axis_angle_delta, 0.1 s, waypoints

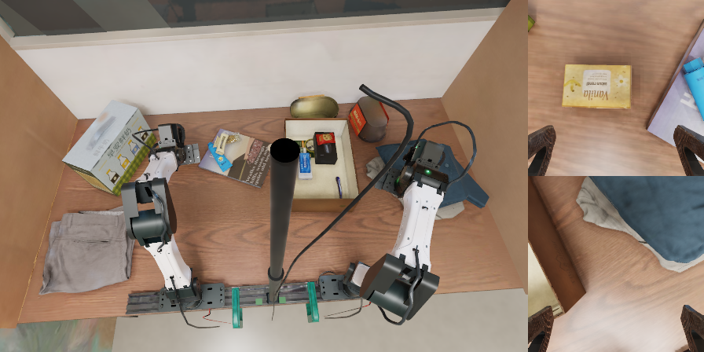R 249 -391 217, 35 -20 -91, -50 -87 0, 92. L 487 298 94, 54 7 -84, 9 -100 -2, 91. Camera -104 18 1007, 47 -2 -88, -6 -100 -2

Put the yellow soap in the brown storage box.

right position: 0.0 0.0 -0.1; rotation: -0.82 0.26 0.50 0.6; gripper: 9.3
left position: 0.9 1.4 0.0; rotation: -0.52 -0.22 -0.82 2.5; gripper: 9.2
